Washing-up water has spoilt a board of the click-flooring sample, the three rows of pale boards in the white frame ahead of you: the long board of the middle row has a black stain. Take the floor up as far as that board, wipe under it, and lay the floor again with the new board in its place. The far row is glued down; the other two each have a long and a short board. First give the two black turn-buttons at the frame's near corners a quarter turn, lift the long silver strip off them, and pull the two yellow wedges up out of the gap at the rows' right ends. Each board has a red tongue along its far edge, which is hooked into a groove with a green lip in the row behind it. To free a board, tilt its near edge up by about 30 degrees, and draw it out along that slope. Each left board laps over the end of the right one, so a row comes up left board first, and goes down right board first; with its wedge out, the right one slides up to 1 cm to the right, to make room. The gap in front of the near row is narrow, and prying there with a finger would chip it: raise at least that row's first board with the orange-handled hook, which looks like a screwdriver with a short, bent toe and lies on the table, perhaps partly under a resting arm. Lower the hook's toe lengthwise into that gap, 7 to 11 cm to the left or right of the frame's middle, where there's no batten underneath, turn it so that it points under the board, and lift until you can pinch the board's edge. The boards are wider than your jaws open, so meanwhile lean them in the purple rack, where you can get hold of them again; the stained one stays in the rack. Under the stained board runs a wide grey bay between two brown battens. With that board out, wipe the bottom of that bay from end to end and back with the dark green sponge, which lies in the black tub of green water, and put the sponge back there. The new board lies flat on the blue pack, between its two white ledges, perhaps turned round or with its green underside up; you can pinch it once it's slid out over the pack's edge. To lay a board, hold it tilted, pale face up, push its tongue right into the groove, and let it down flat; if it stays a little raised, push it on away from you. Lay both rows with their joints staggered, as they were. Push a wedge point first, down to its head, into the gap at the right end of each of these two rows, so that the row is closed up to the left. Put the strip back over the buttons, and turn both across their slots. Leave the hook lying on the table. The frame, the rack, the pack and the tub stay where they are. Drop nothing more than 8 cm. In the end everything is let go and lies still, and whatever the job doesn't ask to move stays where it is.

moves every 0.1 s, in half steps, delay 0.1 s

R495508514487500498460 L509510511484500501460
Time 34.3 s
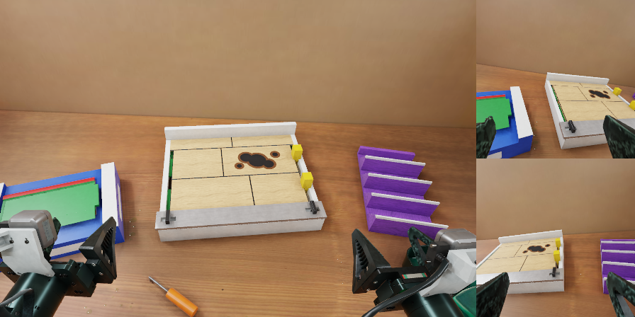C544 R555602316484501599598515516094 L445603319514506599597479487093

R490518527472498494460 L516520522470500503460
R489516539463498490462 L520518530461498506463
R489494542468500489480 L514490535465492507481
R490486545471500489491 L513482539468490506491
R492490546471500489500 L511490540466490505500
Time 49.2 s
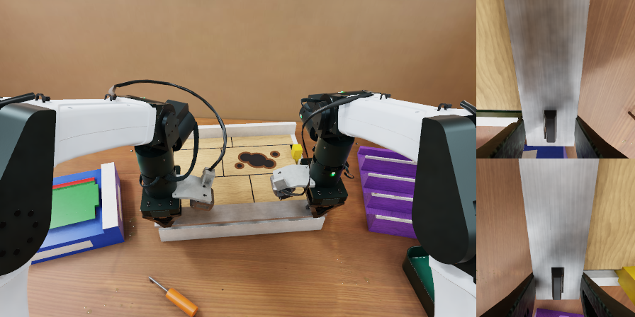C544 R542637353500600503490497599042 L467636346499600504510504401042

R498504503 L501508506
R499508502 L502510504
R499508502 L502510504
R499508502 L502510504
R497508500 L501510506
R497508500 L502510504
R497508500 L502510504
R499508502 L501510506
R498498499500498500490 L500500503500498500490
R498488499502498501490 L502492501503500500490
R500480497504498501490 L500482500507500497490
R500470497508498503490 L501474498510500497490
R500464497509500501490 L501468496510500497490
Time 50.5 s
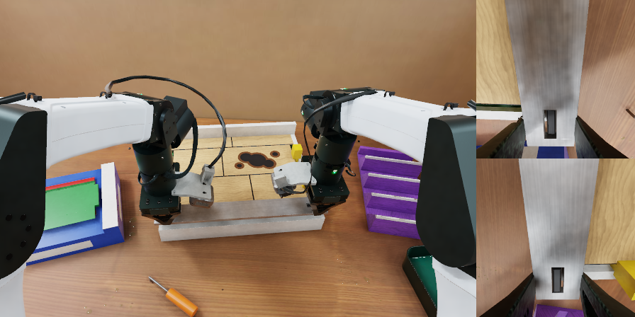C544 R542636354499600504490496599042 L467635346499600505510505401042

R500462493509498501490 L502470494510500497490
R503480482 L501492486
R504502474494502498490 L502514480493500500490
R506514472490502497490 L504526478488502499490
R506514472490502497490 L504528478488502499490
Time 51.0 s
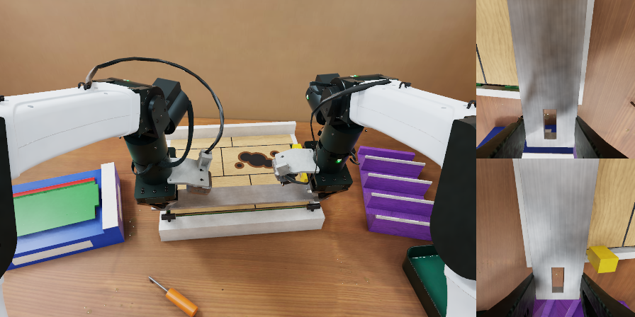C544 R542628357497599514489486598042 L467626348500599516511516402042

R506514472490502497490 L504528478488500499490
R506514472490502497490 L504528478488500499490
R504514474490502497490 L504528478488502499490
R503514475491502499490 L504526481490500500490
R503508482494502498490 L502520487492500501490
R501504488 L500516493
R500502493 L500512497
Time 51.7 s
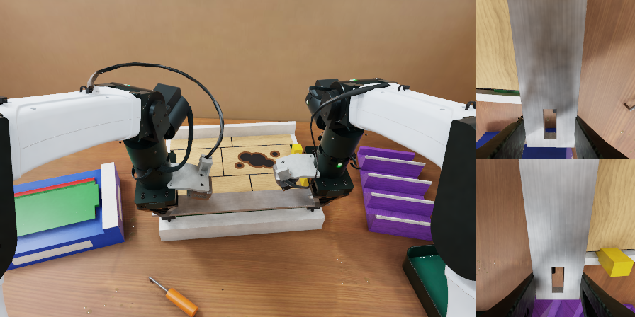C544 R542630354498599510489490599042 L467628346502599513511513401042

R501502496 L500512497
L498512499
L497510500
L497508500
L497506500
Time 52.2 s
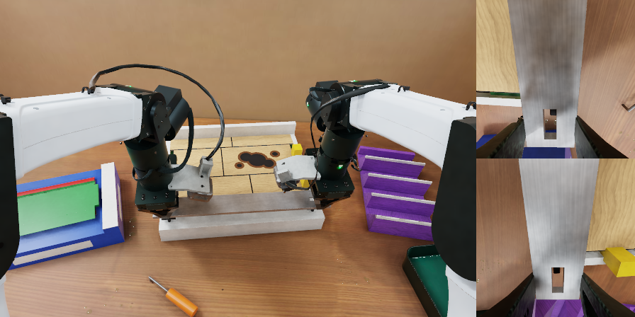C544 R543630353498600509490491599042 L468629346502599511510511401042

R498498503 L496504502
R498498503 L494504501
R498498503 L496502502
R496496505 L496502502
R496496505 L496502502
R496496505 L496500502
R495496504
R495496504
R495496504
R495496504
R496496505
R498490489494496501490 L500492483493498500490
R499482474486496499490 L504486464485496497490
R520480462486496499490 L522486452485498497490
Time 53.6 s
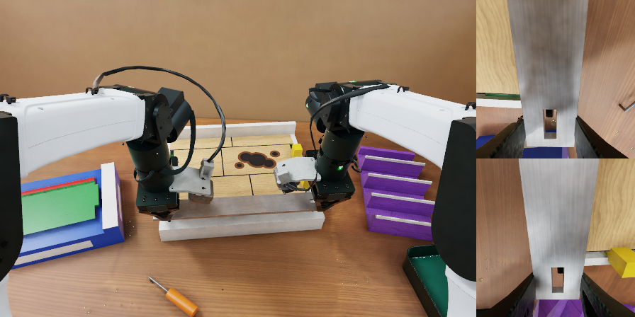C544 R543630351500600506490494599042 L468629343501600508511508401042

R539482464492498501490 L541486453492498494490
R558486453 L559486449497500493490
R570488442 L572486441500500493490
R563490444 L565486441501500491490
R560494447 L559488439502498494490
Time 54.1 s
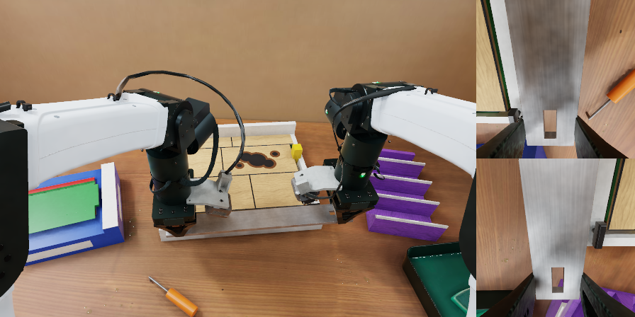C544 R551628343502600500490500599042 L475629335500600501511501401042

R560498445 L560490437502500494490
R554504450 L553496444502500494490
R543508457 L543500455502500494490
R528522468498500506490 L526512464
R516534475498500506490 L516522472
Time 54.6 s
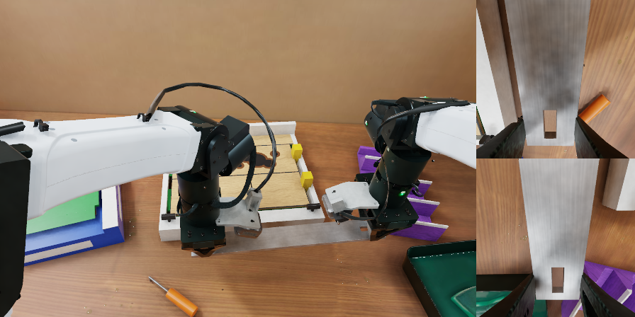C544 R563628334503600501489499599042 L488630325501600502512502401042

R509550481498500506490 L508540479
R505562484496502505490 L505552484
R505570484494502505490 L503560485496504495490
R504578481491502506490 L503568482494504495490
R502576480488502506490 L501564481491504496490
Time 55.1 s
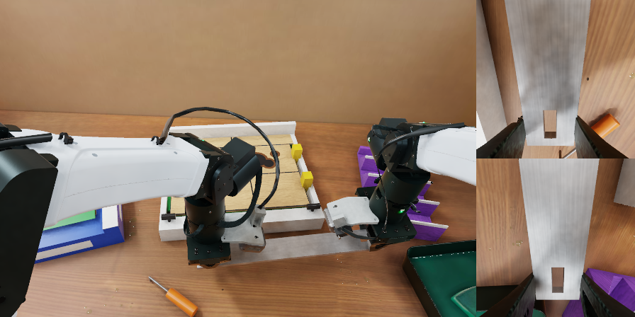C544 R565637333503600505489495599042 L490639325501600507512506401042

R499570477488502506490 L499556477488504496490
R501558478488502506490 L499544477491502496490
R500554480490502507490 L498538479491502496490
R500542480490500507490 L499528477491502496490
R499534477488502506490 L499518477491504496490
